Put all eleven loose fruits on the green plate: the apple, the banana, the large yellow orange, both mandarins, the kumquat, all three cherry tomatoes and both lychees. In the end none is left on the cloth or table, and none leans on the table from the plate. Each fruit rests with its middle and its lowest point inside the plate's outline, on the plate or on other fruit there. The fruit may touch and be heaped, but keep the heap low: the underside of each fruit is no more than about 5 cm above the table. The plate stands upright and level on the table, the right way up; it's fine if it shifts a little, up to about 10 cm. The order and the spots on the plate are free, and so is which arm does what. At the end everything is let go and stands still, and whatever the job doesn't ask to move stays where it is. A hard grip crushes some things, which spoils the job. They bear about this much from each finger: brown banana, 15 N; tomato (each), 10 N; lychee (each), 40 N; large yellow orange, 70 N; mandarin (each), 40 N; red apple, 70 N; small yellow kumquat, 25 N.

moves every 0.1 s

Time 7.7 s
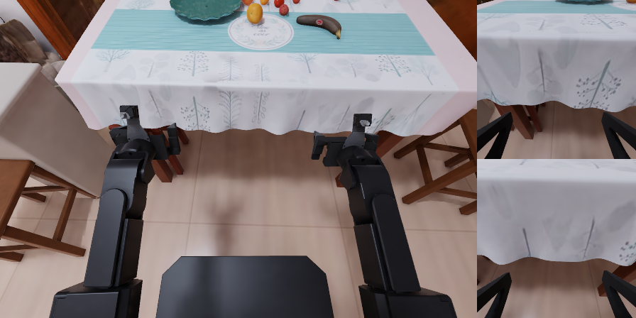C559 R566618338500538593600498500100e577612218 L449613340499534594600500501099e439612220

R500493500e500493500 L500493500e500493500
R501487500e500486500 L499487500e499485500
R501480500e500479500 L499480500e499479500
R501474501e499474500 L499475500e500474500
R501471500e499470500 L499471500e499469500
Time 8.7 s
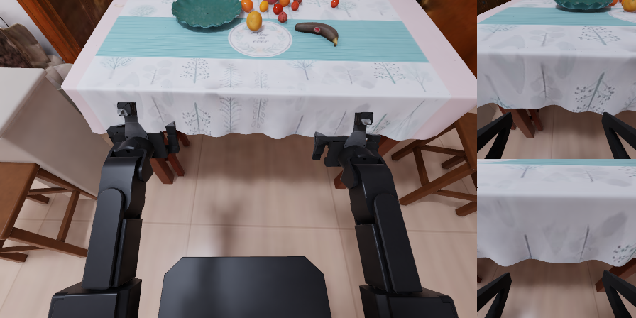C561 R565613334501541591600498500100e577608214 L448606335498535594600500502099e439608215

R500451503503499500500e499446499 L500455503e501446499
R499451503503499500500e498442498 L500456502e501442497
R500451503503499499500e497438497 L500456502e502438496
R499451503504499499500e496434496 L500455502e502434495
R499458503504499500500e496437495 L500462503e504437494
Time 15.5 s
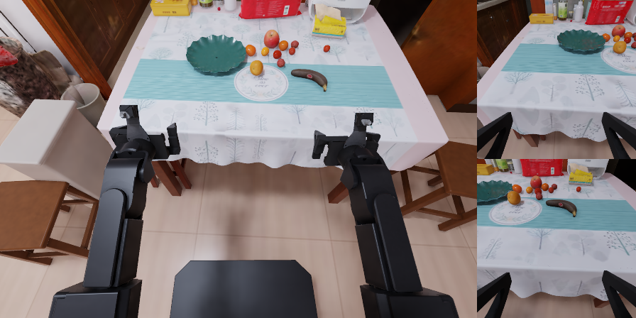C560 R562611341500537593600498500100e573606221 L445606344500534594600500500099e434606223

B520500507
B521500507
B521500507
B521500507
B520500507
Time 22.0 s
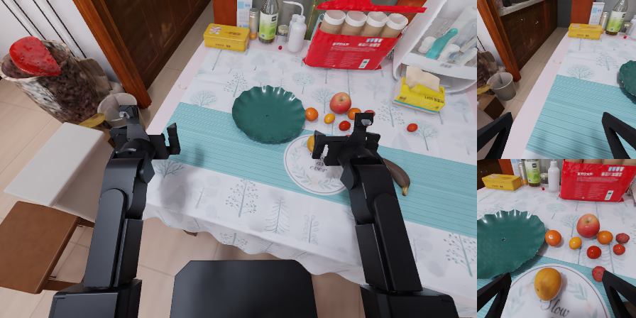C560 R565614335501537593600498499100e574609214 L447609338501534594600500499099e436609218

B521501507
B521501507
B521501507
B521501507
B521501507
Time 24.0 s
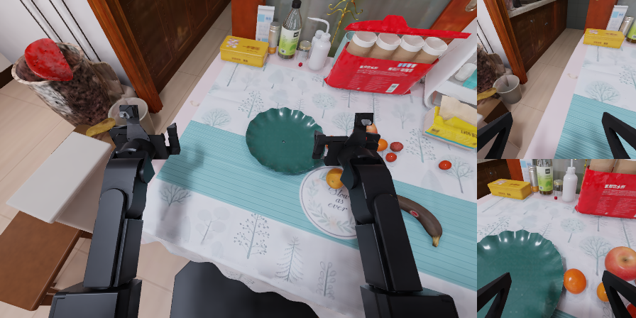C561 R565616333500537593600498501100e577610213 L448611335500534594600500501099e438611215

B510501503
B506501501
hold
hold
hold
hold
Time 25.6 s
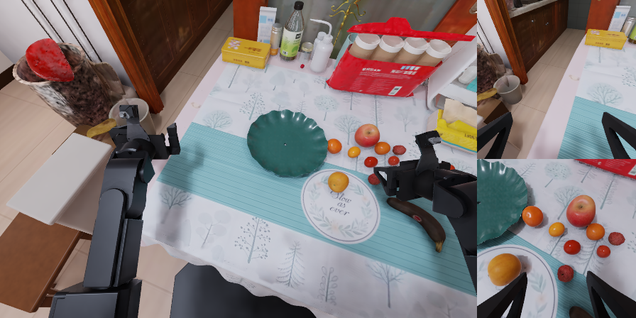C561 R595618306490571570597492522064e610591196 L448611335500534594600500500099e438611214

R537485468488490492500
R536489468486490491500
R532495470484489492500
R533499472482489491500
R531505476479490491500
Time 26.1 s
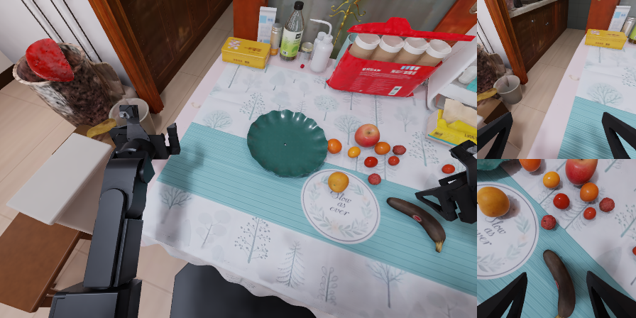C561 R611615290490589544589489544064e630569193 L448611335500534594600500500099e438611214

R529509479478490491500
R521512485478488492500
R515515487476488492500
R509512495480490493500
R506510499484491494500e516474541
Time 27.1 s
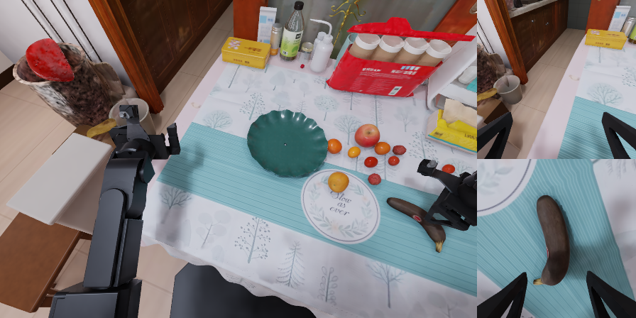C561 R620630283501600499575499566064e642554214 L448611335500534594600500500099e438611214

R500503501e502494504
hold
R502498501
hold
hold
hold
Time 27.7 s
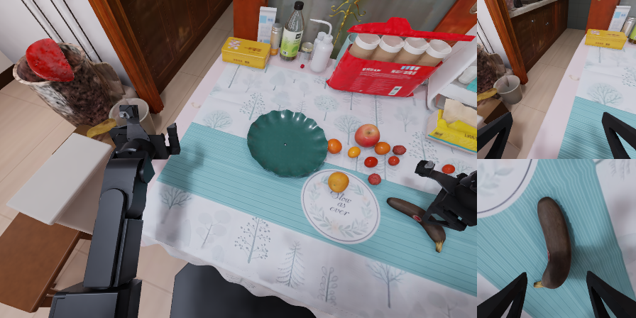C561 R619631283501600499575500566064e642554215 L448611335500534594600500500099e438611214

hold
hold
R500506501500501501500
R501513502
R501524501500502501500
R499532500
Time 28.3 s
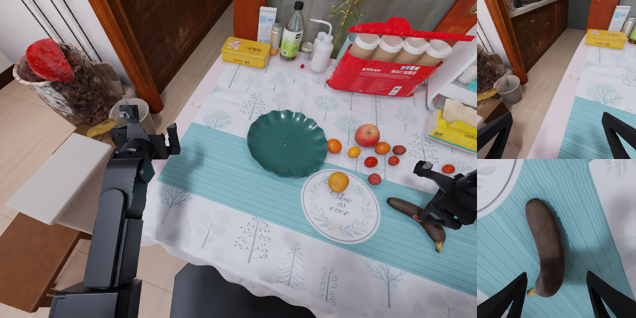C561 R621636285501600501576499565064e642556216 L448611335500534594600500500099e438611214

R498528497
R500518497
R501508499
R500503500
R497502500500499500467
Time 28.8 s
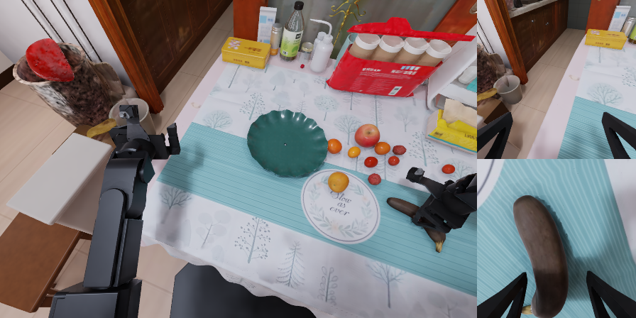C561 R622642284500600500576500564058e640560217 L448611335500534594600500500099e438611214

R497502499500499500467
R497502499500500500481
R497501499
R498501499
hold
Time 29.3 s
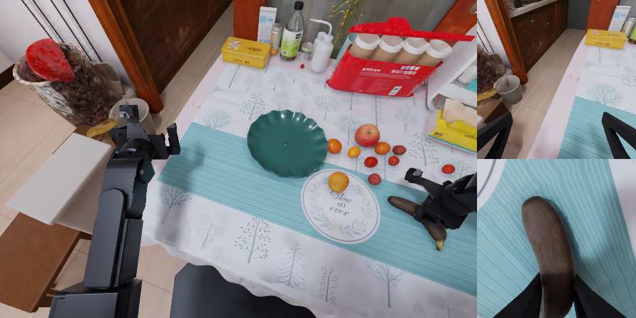C561 R621642284500600500576500565031e639561217 L448611335500534594600500500099e438611214

hold
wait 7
R499499500500499500495
R499499500500499500495
hold
hold
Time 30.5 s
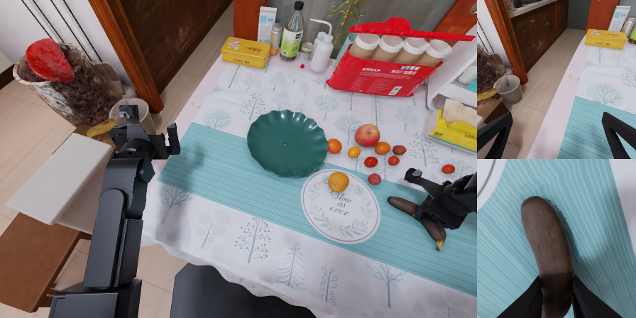C561 R621643284500600500576500565028e639561217 L448611335500534594600500500099e438611214

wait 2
R502486505
R505474510
R500463516
R496454522504500499500
R474456535505499500500
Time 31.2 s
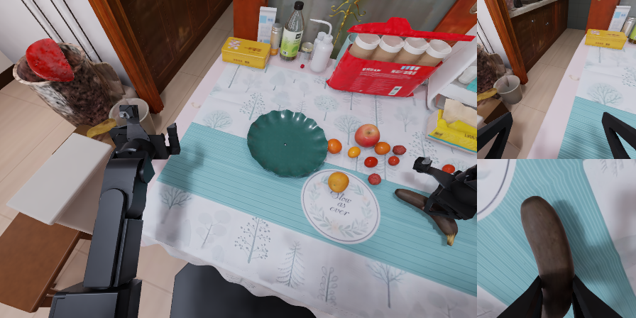C561 R622632287502600496578501562028e640558220 L448611335500534594600500500099e438611214

R459462541504499500500e498504531
R445472551505500503500e491514543
R442482544502500502500
R440491547502503503500
R441495547502503503500e480512556
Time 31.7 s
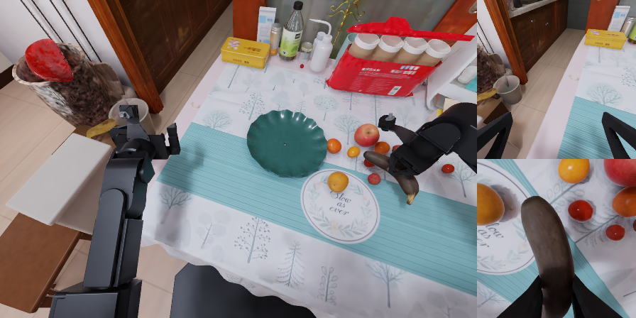C561 R597623310500600499583500556028e633567240 L448611335500534594600500500099e438611214

R449499546502504501500e480502559
R456504545500505499500
R458511544498507499500
R453514545498506500500
R458511545499505499500
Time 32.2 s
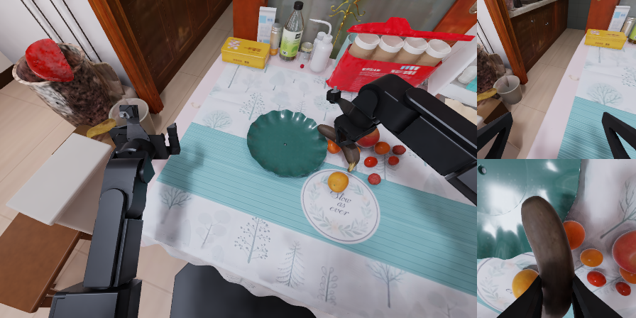C561 R571625332499600501586500550028e618571266 L448611335500534594600500500099e438611214

R461511545499505500500e460495549
R470516538499503499500e466490543
R480519531498502498500
R494525517497503498500
R501529506497503499500
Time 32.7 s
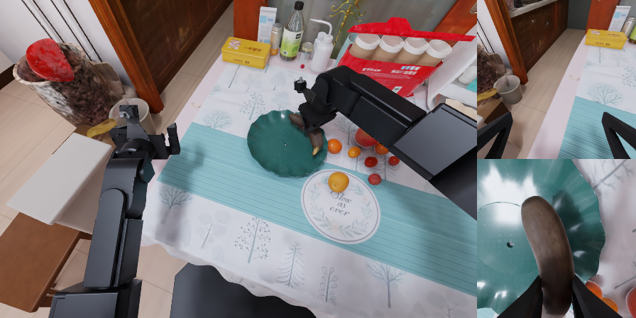C561 R556632347498600501587501549028e602571283 L448611335500534594600500500099e438611214

R508522502498503498500e497493507
R510517500498502498500e500490507
R510507501
R512499504500503498500
R511498503500503499500
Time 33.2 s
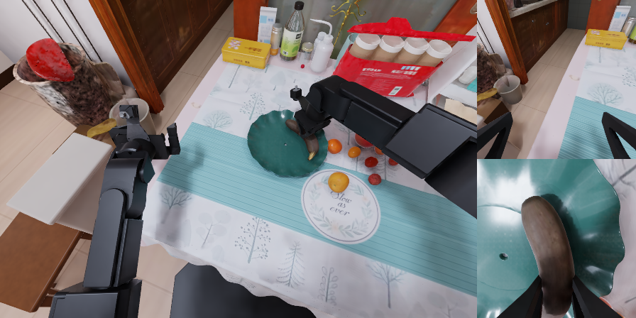C560 R554637349499600500587501549028e600569287 L448610338500534594600500500099e437610217

R510498503
R510498503
R509498503
R508499502
R505500501
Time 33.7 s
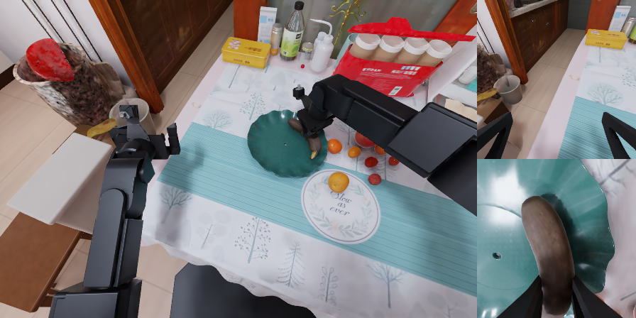C560 R556637350500600500588500548028e600568287 L448610338500534594600500500099e437610217

R502500500
hold
hold
hold
R501500501500500500510
R502500502500501500510
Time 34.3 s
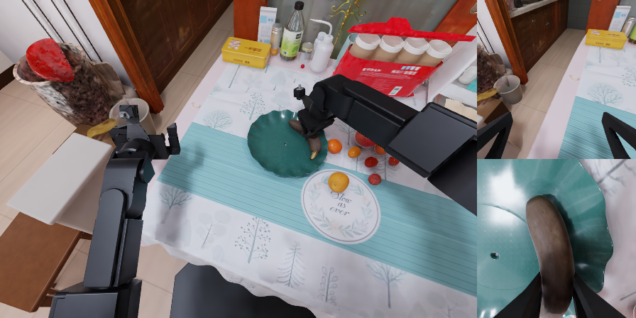C560 R557637350500600500588500547033e601567287 L448610338500534594600500500099e437610217

R505487506500501500506
R506474510e507480509
R512461510e516472507
R518453506502499498500
R528458494501502500540
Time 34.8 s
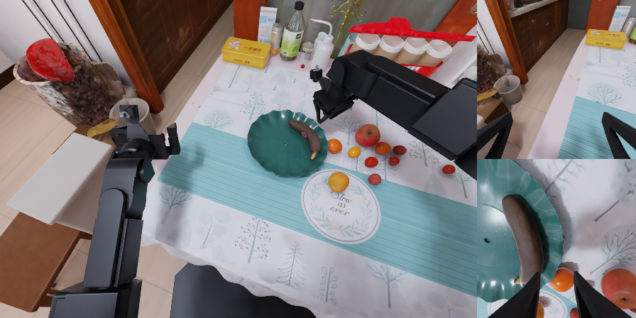C560 R567623353502600498591499542044e607558288 L448610338500534594600500500099e437610217

R533460489502505501540
R544465489502509501540e538471480
R548471490502510501526e536469479
R549480491502508498515
R541491488501507500505
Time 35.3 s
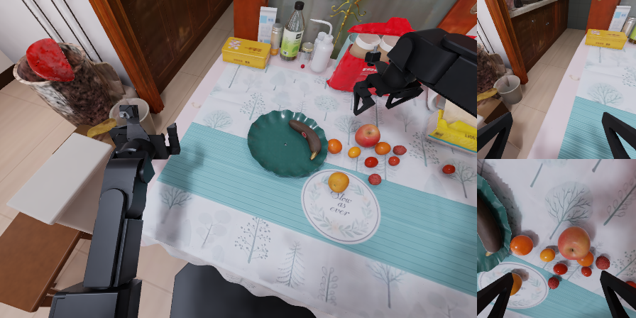C560 R592610350501600499597499523095e623547279 L448610338500534594600500500099e437610217

R530505490501504501500
R524514493500502501500e509491492
R512527494e500496501
R510535495498501497500
R503529497
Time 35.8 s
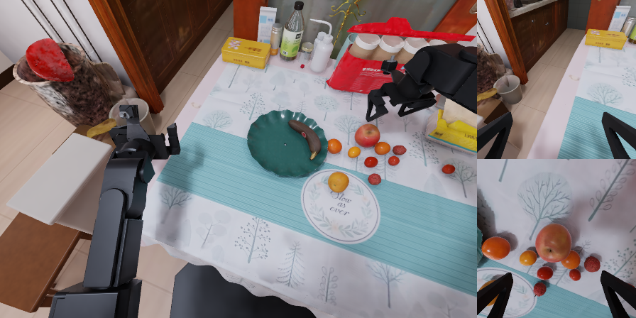C561 R604617346500600502598500518096e627545274 L448611335500534594600500500099e438611214

R499525495
R494517496
R495510496
R496507496
R496507497
R496507497
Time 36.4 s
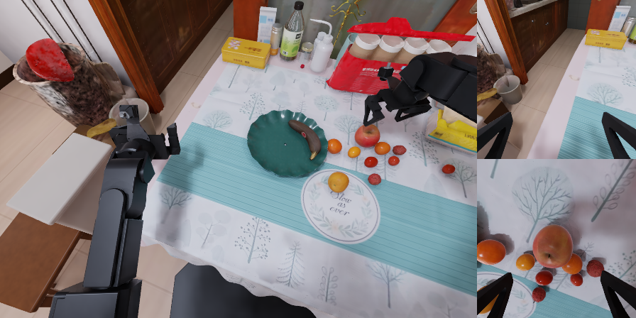C561 R604622346500600501598500517096e626547274 L448611335500534594600500500099e438611214

R496507496
R497506497
R498503498
hold
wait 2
R497505502
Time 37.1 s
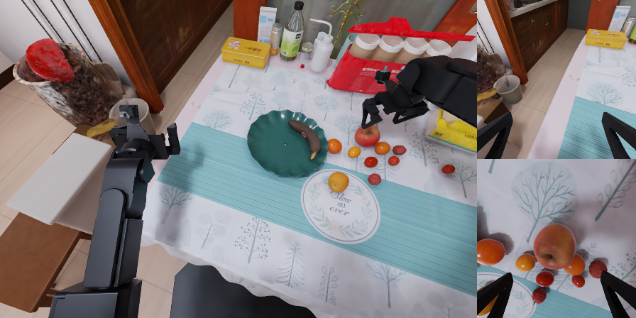C561 R603623345500600500598500518096e625549275 L448611335500534594600500500099e438611214

R495511503
R496523503
R499533502
R503532499
R504527498
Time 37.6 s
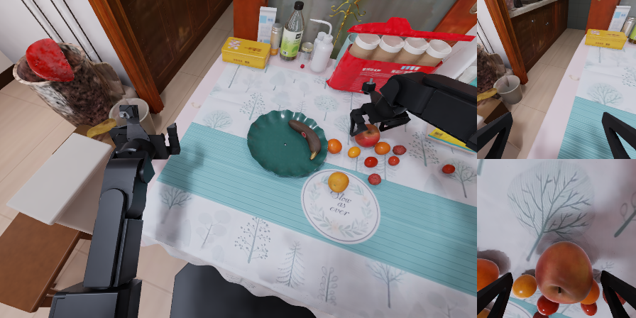C561 R601636347500600500598500519096e620554278 L448611335500534594600500500099e438611214

R507516499
R507511499
R506505499499501500480
R503502499499501500480
R501500499500501500491
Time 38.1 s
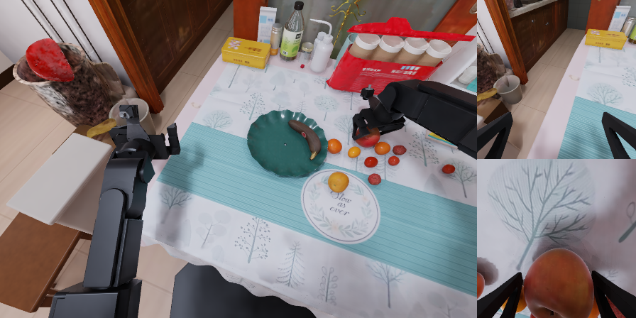C561 R602640346500600500598500519075e619555279 L448611335500534594600500500099e438611214

hold
hold
hold
hold
R500498500
hold
R499498501
R499499501
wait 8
R500499500500500500494
R500498500500500500494
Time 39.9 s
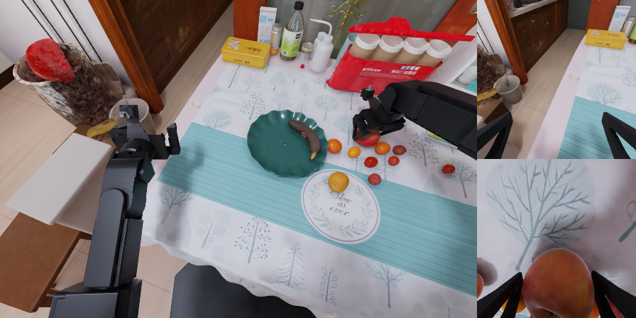C561 R603640346500600500598500518072e619556279 L448611335500534594600500500099e438611214

R499498500500500500488
R499499500500500500488
R500499500500500500488
R500499500500500500488
R500499500500500500494
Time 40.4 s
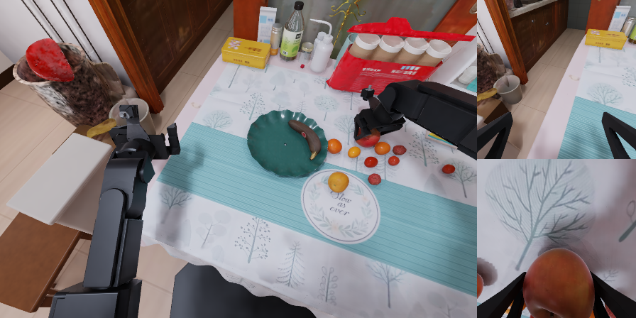C561 R603640346500600500598500518064e619556279 L448611335500534594600500500099e438611214

R500499500500500500494
R502486505500500500494
R504474510500500500504
R494463513
R483456511502499500500
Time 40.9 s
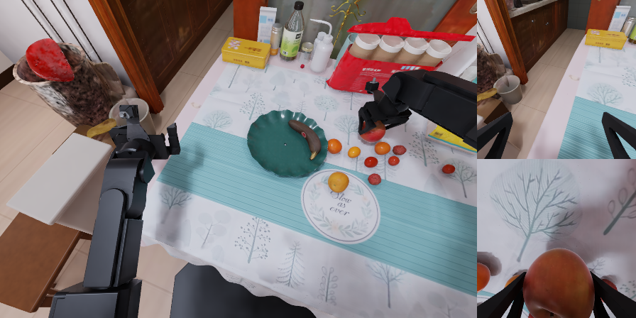C561 R603633347503600497599498516064e619553280 L448611335500534594600500500099e438611214

R460462508503487502500
R443468507503478503500
R443476505502474501500
R443483505502470501500
R446487503501469501500e484487521
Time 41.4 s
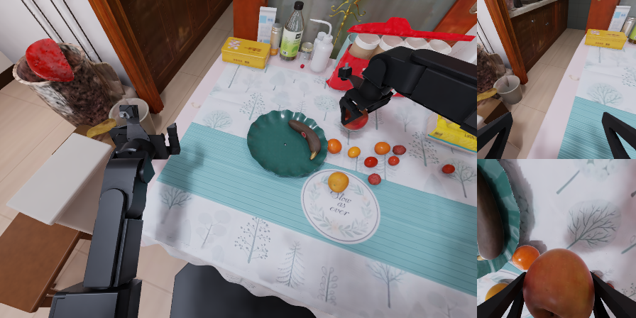C561 R582622349501600498586500551064e617549284 L448611335500534594600500500099e438611214

R452488502501470500500e483485521
R456491503501470500500
R454496503501470501500
R454504503501471500500
R456506505501473500500
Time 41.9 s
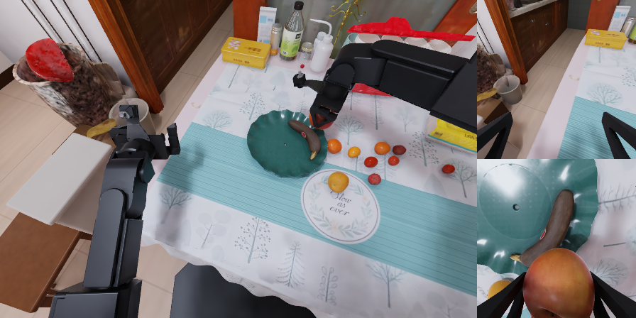C561 R558622348499600499545501589064e606546293 L448611335500534594600500500099e438611214

R458509507500479499500
R457510509501482498500
R460517508501489498500
R467522508500497499500
R487527506
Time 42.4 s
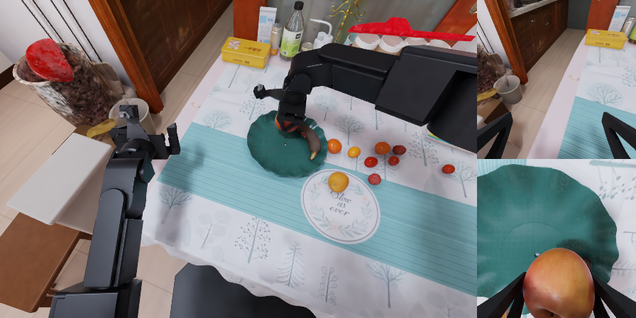C561 R536628351498600501522500598064e589549302 L448611335500534594600500500099e438611214

R502532503499502498500
R509526500499502497500
R510518501499503497500
R507508503
R503502503
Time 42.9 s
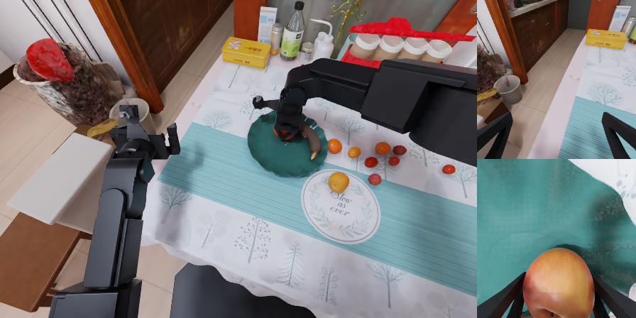C560 R537636353499600500524501597064e583551304 L448610338500534594600500500099e437610217

R502501502
R502501502
R502501502
R502501502
R502501501
hold
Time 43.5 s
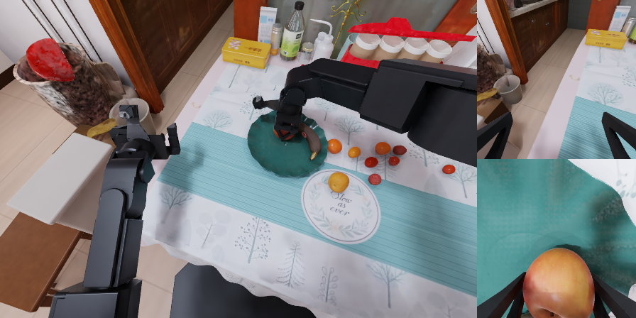C560 R537637353500600500524500597064e583551305 L448610338500534594600500500099e437610217

hold
hold
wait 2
R501500500500500500514
R501500500500500500508
R504487505
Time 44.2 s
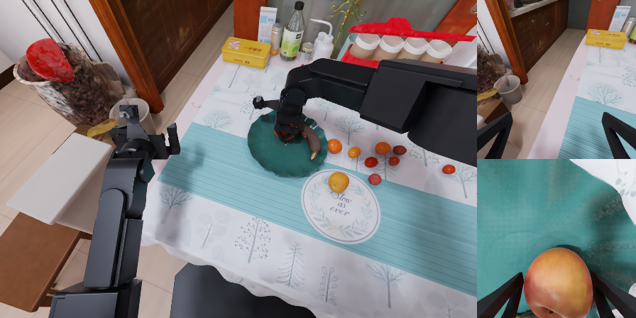C560 R537637354500600500524500597073e583551305 L448610338500534594600500500099e437610217

R506475509
R508461505
R510455497
R518458473502501503515
R518461455502503503515
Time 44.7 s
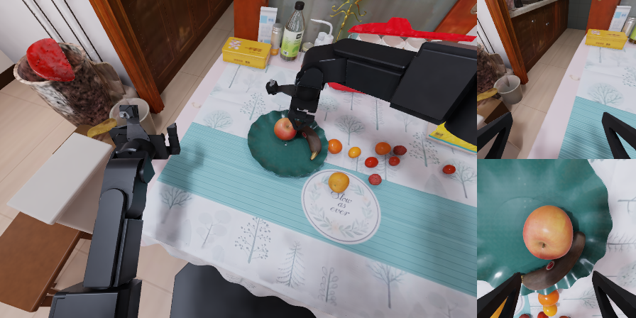C560 R548622352505600500532499595081e596545301 L448610338500534594600500500099e437610217

R520467441501505504509
R521474433500507505500
R523480429499509504500
R525482430500510504500e552483455
R520488436500506504500e542481460
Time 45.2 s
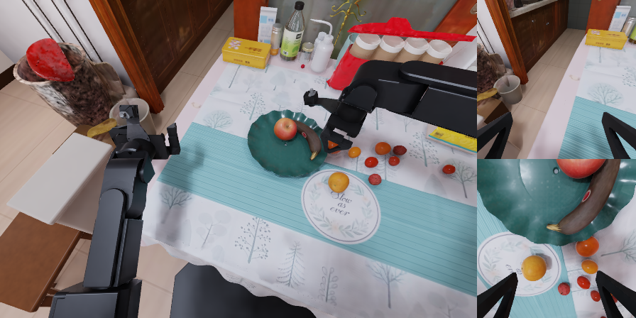C560 R564614326502600500554499584086e622542282 L448610338500534594600500500099e437610217

R520493440500503501500
R513503453
R509514458498498502500
R503522474
R497527484
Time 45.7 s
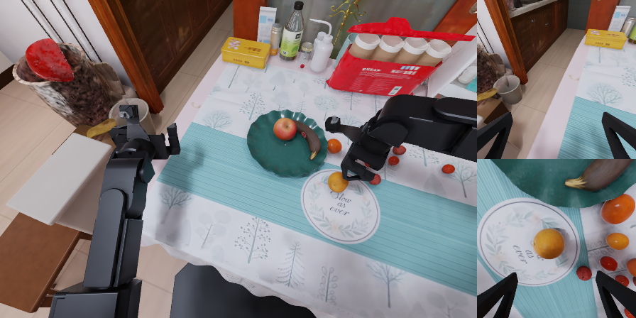C561 R573620309502600501558499582086e632541268 L448611335500534594600500500099e438611214

R496523490
R497517493
R500508499
R502503498e499497502
R501501498
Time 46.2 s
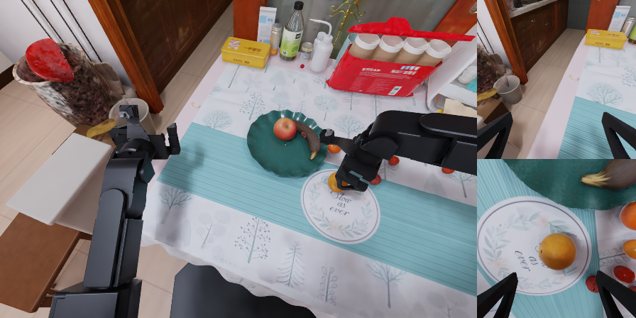C561 R572627306501600499556500583086e631544269 L448611335500534594600500500099e438611214

hold
R500497502
R500498501
R500498501
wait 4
R499504501500502500500
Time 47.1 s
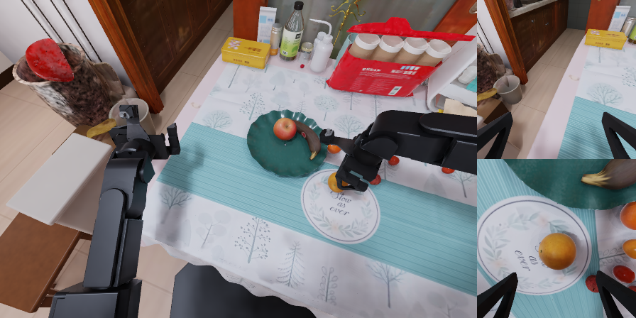C561 R572627306501600500556500583086e631543269 L448611335500534594600500500099e438611214

R497509502500503500500
R496520501500506500500
R496529498499508500500
R499532494498504500500
R501528496
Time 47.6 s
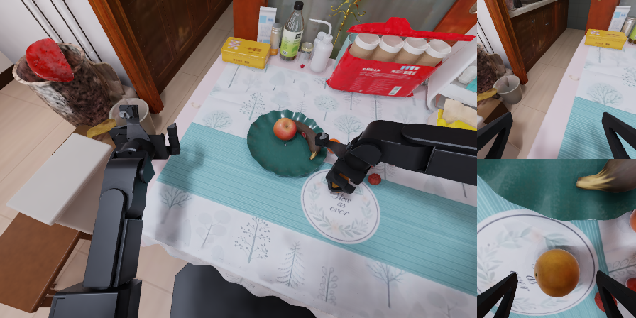C561 R570635308499600501564500577086e628548271 L448611335500534594600500500099e438611214

R504521497
R503516496
R502510496499499499479
R500506496499499499479
R499504496499499499489
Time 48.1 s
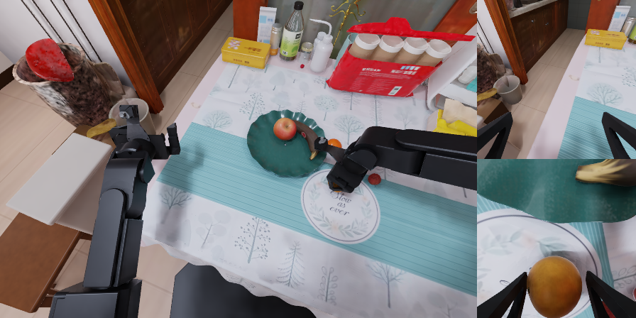C561 R571640308500600501564500577063e627550271 L448611335500534594600500500099e438611214

R499504496
R499503496
R500503496
R500503497
R500502498
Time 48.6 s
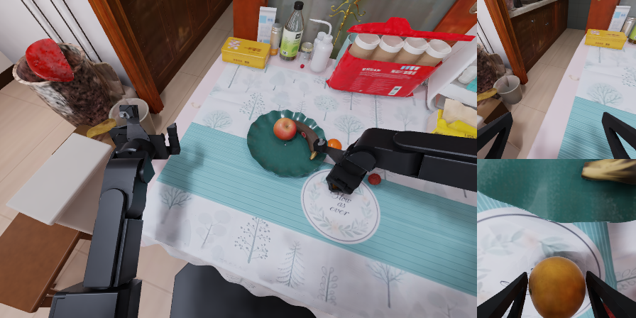C561 R571641307500600500564500577063e627551271 L448611335500534594600500500099e438611214

hold
hold
hold
R500499500500500500494
R500499500500500500494
R500499500500500500488
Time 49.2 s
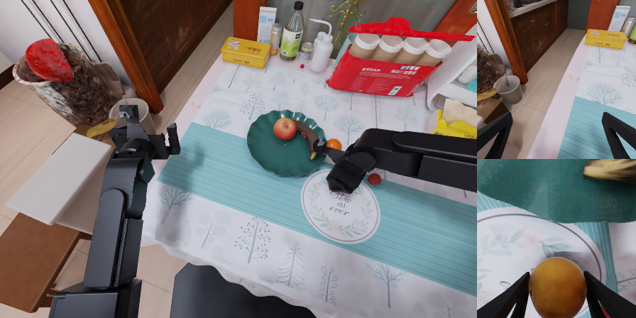C561 R571641307500600500564500577057e627551271 L448611335500534594600500500099e438611214

R500499500500500500488
R500499500500500500488
R500499500500500500488
R500499500500500500494
R500499500500500500494
